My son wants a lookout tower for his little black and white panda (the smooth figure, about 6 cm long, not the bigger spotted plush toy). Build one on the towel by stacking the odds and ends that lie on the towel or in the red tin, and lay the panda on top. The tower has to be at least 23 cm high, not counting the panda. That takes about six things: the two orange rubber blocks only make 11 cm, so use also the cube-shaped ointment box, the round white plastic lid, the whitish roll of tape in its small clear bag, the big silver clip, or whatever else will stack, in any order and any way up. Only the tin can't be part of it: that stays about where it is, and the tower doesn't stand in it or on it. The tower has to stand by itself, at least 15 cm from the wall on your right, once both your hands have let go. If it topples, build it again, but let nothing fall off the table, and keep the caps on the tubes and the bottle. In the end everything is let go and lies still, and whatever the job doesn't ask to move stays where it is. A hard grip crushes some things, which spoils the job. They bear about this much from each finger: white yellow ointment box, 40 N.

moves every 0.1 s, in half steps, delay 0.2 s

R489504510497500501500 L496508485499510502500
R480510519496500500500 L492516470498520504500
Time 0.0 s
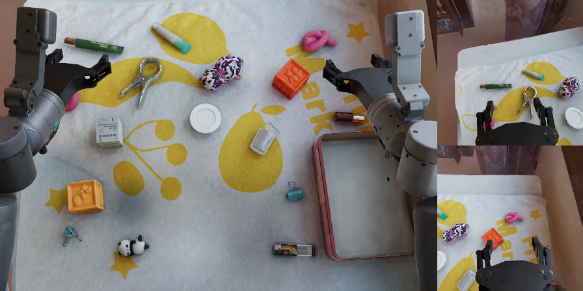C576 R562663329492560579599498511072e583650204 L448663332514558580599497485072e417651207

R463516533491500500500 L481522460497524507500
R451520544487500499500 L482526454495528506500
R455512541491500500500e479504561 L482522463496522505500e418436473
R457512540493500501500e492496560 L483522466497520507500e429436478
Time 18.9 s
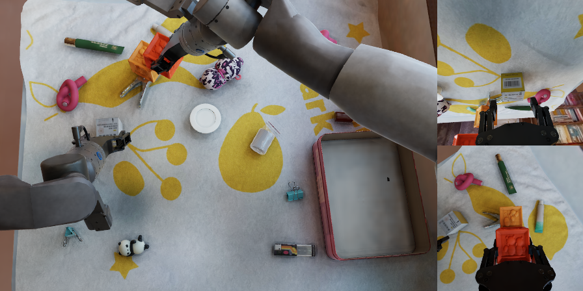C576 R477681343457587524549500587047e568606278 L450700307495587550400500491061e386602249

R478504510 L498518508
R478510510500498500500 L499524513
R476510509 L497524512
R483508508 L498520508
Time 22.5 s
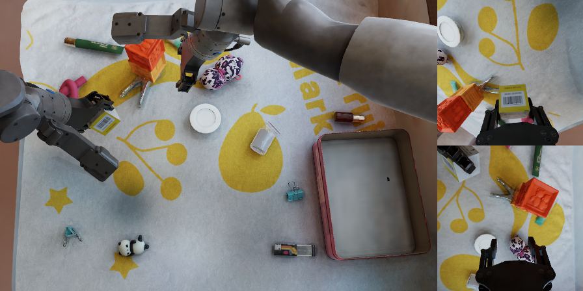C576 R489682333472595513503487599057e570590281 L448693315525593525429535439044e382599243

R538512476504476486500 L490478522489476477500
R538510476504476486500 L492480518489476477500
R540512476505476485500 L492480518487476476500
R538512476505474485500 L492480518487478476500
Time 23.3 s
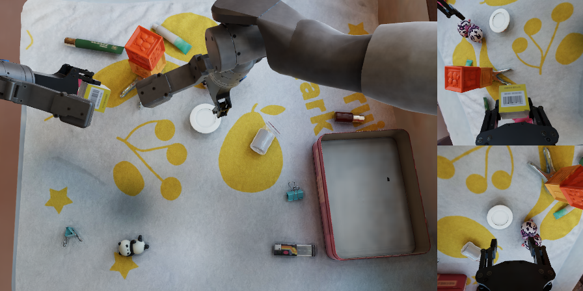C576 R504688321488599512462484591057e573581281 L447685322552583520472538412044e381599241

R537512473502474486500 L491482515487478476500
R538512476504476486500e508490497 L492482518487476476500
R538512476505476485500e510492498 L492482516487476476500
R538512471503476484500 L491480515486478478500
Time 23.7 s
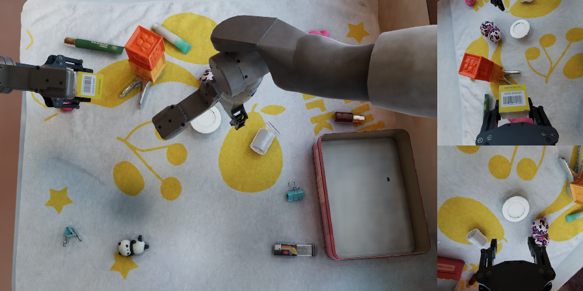C576 R510690316495599513446486583057e574578281 L446681325562576521492533406044e381599240

R534510474504476486500 L491482515486478478500
R536512475504474486500 L492480518487476476500
R536512475504474486500 L493482515487478476500
R531510475504478486500 L493484515488480479500
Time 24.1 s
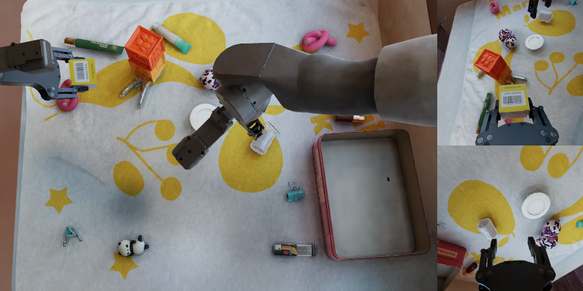C576 R518693310504599517429491569057e575576281 L444676329572565526516521404044e381600239

R518506484502486492500e512510499 L494490508492486488500
R516506490502488492500e516516499 L497492507493490490500
R517508486501490494500 L498488508492490488500
R516506485501490494500 L498490508494490489500
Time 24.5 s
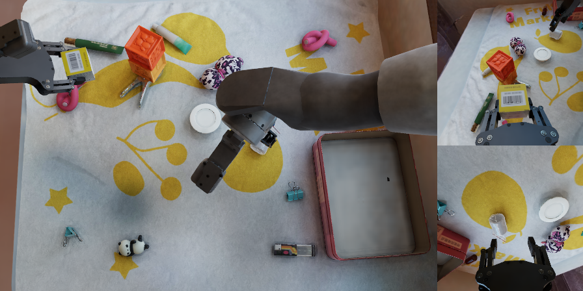C576 R523694307509598520420495560057e575575280 L443674331575559530528512405044e381601239

R518504491503490495500 L502492505496492489500
R511502494502492496500e514510498 L500494504497494492500
R511504494502494496500e517516497 L497494505494492493500
R511506490500494496500 L499492506495492491500
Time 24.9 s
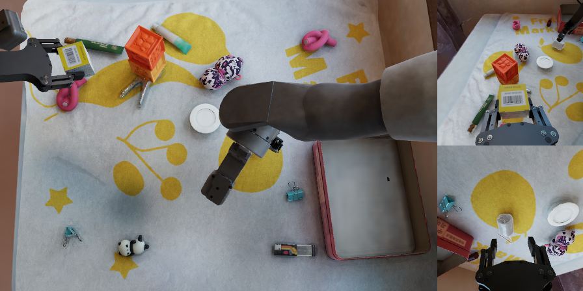C576 R526695305511597522415498553057e576576280 L443672333578553533536505407044e381602238

R511504490500492496500 L497490505495492491500
R510502493502494496500 L498494504496494494500
R505500498e510510498 L499496502
Re510512498
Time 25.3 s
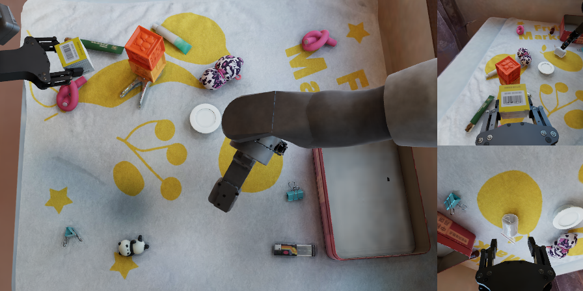C576 R528696303513597522413500550057e577578280 L442671334579551535541500409044e381602238

hold
hold
hold
hold
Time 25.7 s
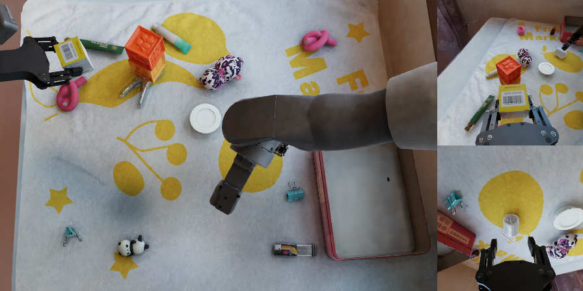C576 R528696303513596523413500549057e578579280 L442671334579550536541500409044e381602238

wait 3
L515500507
L526500514
R499506502 L551498524
R501514503e510522498 L564496529
R501510503e512524497 L546496519
R500518500 L544496518
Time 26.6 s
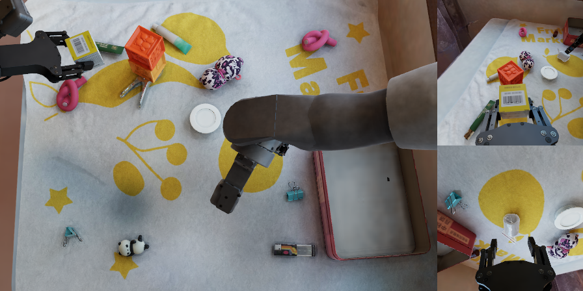C576 R528697303513596523413500549057e579579280 L449671337578551536542499409044e382604241

R499528506 L555500530
R501522503 L547496522
R502522501 L539498520
R500524504e505528498 L538500522
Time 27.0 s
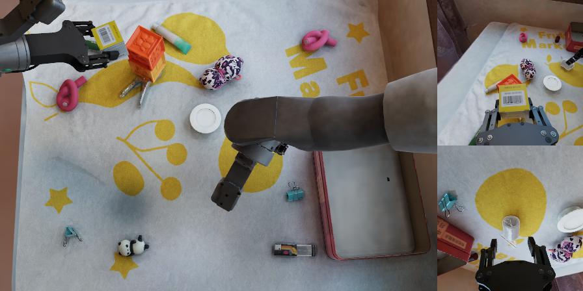C576 R529701304513596523413500550057e580584279 L459671342579550535541499409044e386606246

R502526505e506530496 L545498521
R500518500 L525498514
R501516503 L519504511
R500518504 L516510512
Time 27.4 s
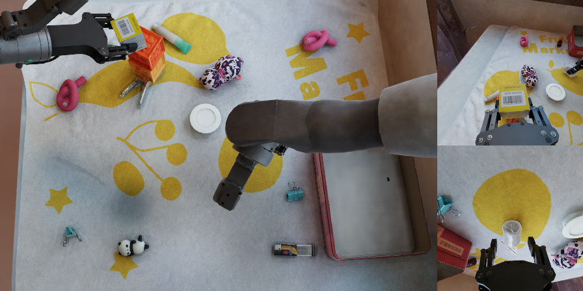C576 R530705305513596523413500550057e580589279 L467671346579550535541499409044e390608251

R501520503 L520510509
R499516502 L513510506
R497512501e504518495 L507512503
R497510501e506518496 L504516502
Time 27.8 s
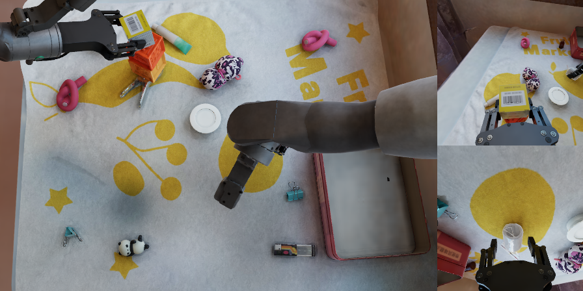C576 R530708306513596523413500550057e580591279 L469672347579550536541500409044e391610252

R499510497 L503518499
R500508500 L503518499
R499506502499502502494 L502512501500500500517
R497504501499500502494 L500506500500500500517
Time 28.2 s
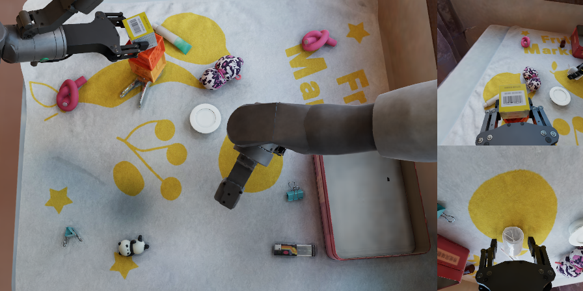C576 R530710306513596523413500550057e580593279 L470675348579550536542500409044e392611253

R498502499500500500487 L500504500500502500512
R498502499500500500487
R498502499500500500487
R497500501500500500487
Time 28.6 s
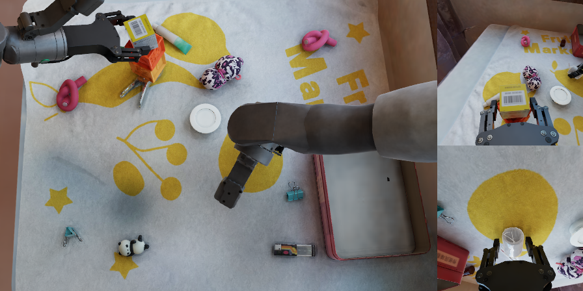C576 R530711306513596523413500550042e580594278 L470675348579550535541499409060e393611253

R497500501500500500487
R498500499500500500487
R498500499500500500487
R500500500500500500494
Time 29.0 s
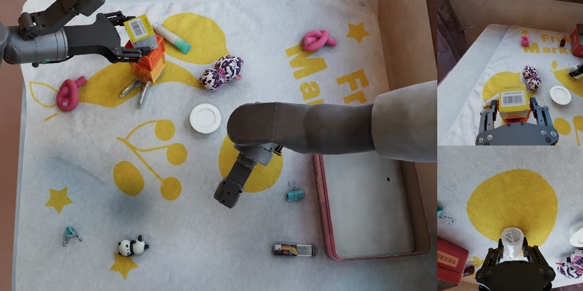C576 R530711306513596523413500550032e580594278 L470676348579550535541500409060e393611253

R500500500500500500494
R500500500500500500494
R500484500499500502504 L493496497
R500466500 L485490493
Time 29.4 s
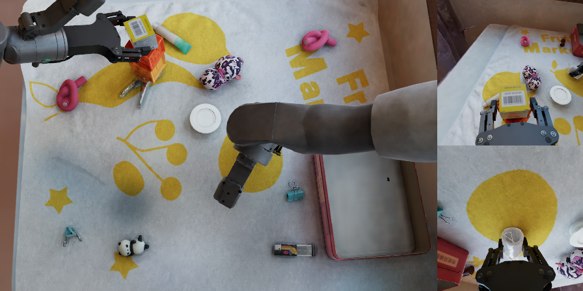C576 R530711306513596523413500550031e580593278 L470676348579550535541500409060e393611253

R497456505493510515500 L475484488
R494456508487516527500 L469478486
R492458523488520530500 L459474479500502504500
R484460526489520528500 L454472475499506506500
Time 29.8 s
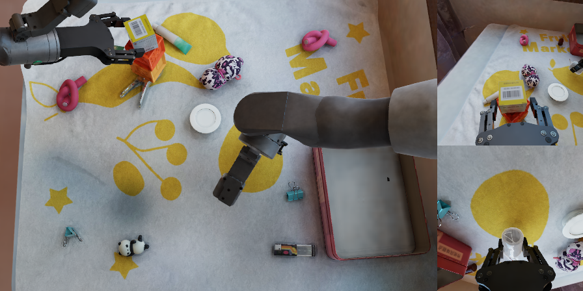C576 R529705305507598518416496554031e585591277 L467674346579550535540500409060e391610251

R481464531489520528500 L463484456499510506494
R481468531489518528500 L473500439498512508494
R490480522494512517500 L486506454499508506495
R491480520494512517500 L493512453500506504500
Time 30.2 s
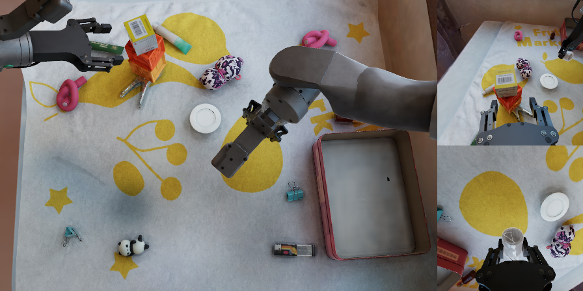C576 R524696310485599508427484567031e594590273 L458670337579554529534501406055e385605245

R481474522489516524500 L497518439499508506500
R491480524494514517500 L495518449497506505500
R490482522494512517500 L497516450498506504500
R484476521489514524500 L496518437497510505500
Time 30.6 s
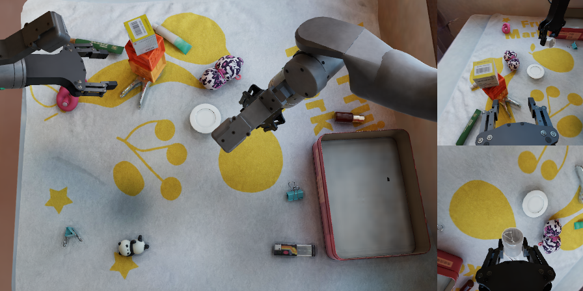C576 R522692313474597504435479573031e597591271 L457673328578557526530502405053e382603240

R491480524493512519500 L495516449497508505500
R492480523494514517500 L497514450498506504500
R483476523489516524500 L496520437499508506500
R490480522492512518500 L496518447497506505500
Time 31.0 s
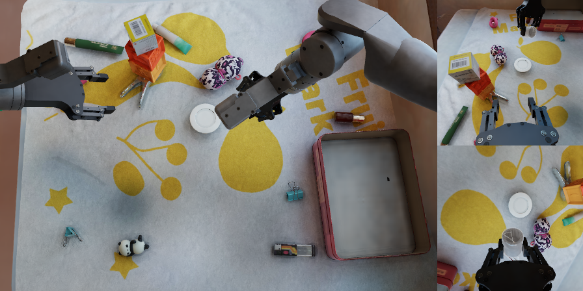C576 R518688317459591501447476581031e599593269 L457676317577560520524502403053e379601235

R493482521492512516500 L498514448498506504500
R484476521490516522500 L495518438499508506500
R491482520494512517500e506522492 L497516450497508505500
R491482520493512519500e504522491 L497516450498508504500
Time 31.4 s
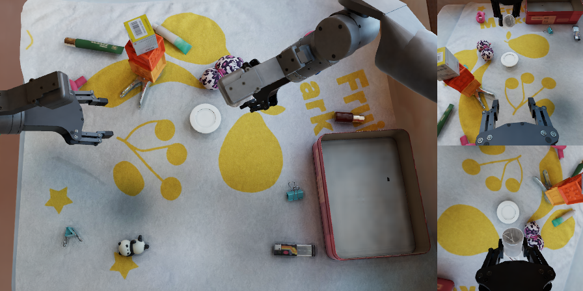C576 R514683321445584499459475588031e600595268 L456680305575564516518503402053e377598230

R485476522489516524500 L496518437497508505500
R493482521492512516500 L496516447497506505500
R491482520492512516500 L498514448498506504500
R483476523489516524500 L496518437497508505500
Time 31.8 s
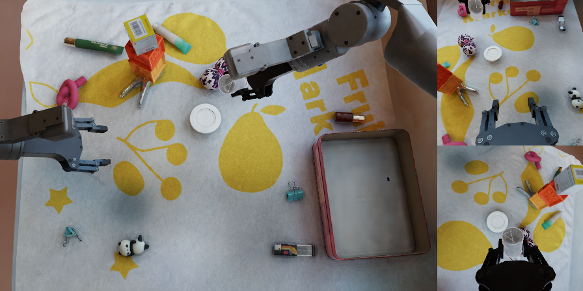C576 R511679325435576500470475592031e601598267 L455683295574567511513502401053e376596226

R487482518492512516500 L498516448497506505500
R488484516492510516500 L499514451498506504500
R481474522489514524500 L495518438499510506500
R490482517492512518500 L496516447498506504500
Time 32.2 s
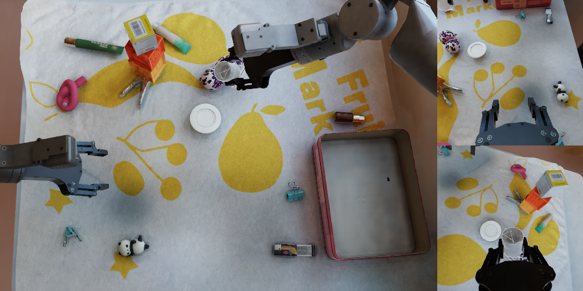C576 R508674329426567501482477596031e600601266 L454686285572569507508502400053e375594222

R488482516492512516500 L498514448498506504500
R481474522489514524500 L495520436497508505500
R487482518493510519500 L499514449497506503500
R488486516492510516500 L499512451497506505500
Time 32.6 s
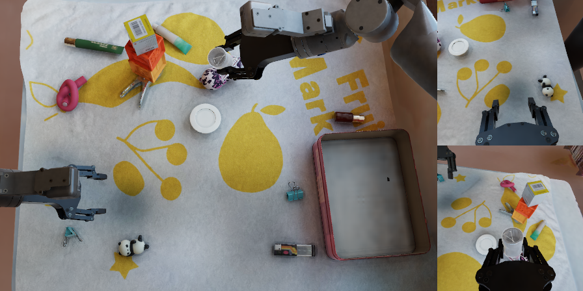C576 R505669333416555505494483598031e599604266 L453689274569572503502502400053e374591218

R484480519492514518500 L498514448499508506500
R485480517492512516500 L496514447498506504500
R489482515492510516500 L497510459498504504500
R489484515492510516500e494524493 L498510466498504504500
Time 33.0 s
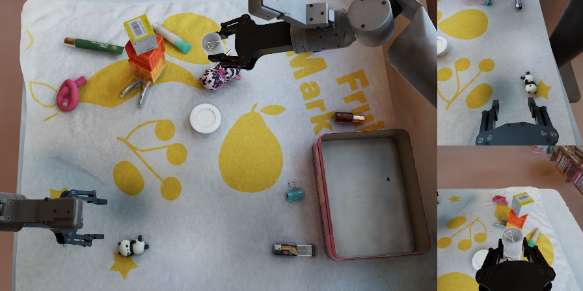C576 R502665336410544509505489599031e598608265 L453693264567575498496501400053e374589216

R490488513493508515500e494522493 L499508473
R491490509495508511500 L499506478499502502500
R494490508498506508500 L499504482
R495490506497504507500 L500502485497502501500
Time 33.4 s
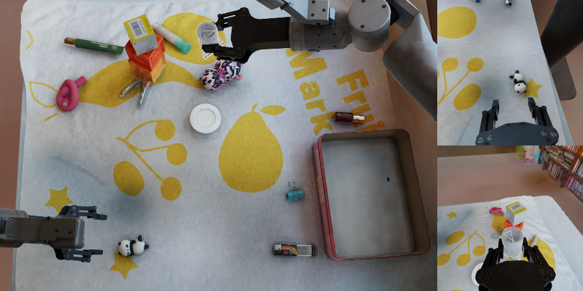C576 R499662339407533514513495599031e597612264 L452695257565576496493501400053e374587214

R495490511496506509500 L498502486
R493490510496506509500 L498504486
R494492508496506509500 L500504487499502502500
R497494507497504505500 L500502491
